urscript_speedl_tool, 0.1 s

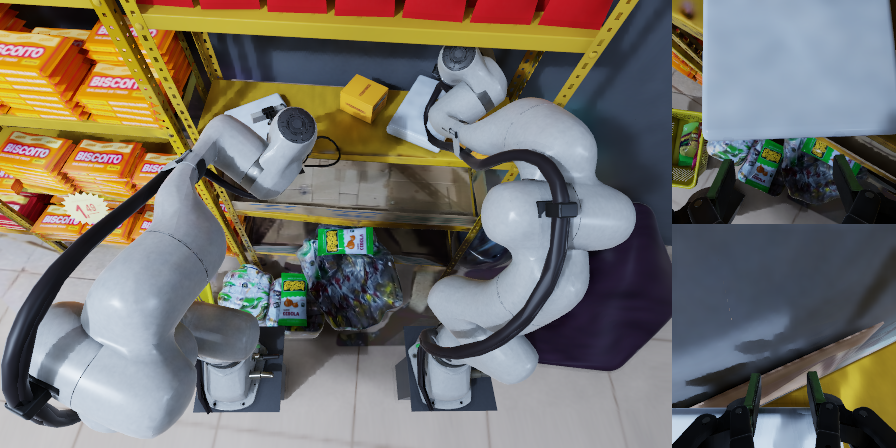R 372 746 892, 31 72 62, 89 0 -45, 44. L -139 774 594, -23 88 42, 88 0 48, 86. Camera 791, 1 88 47, 100 -1 0

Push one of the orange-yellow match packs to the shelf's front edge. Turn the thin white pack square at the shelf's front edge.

speedl(in_tool([-0.022, -0.027, 0.039, -0.05, -0.16, 0.00]), a=5) # right
rq_move(131) # right
speedl(in_tool([0.030, -0.009, 0.035, 0.01, -0.06, 0.03]), a=5) # left
rq_move(17) # left
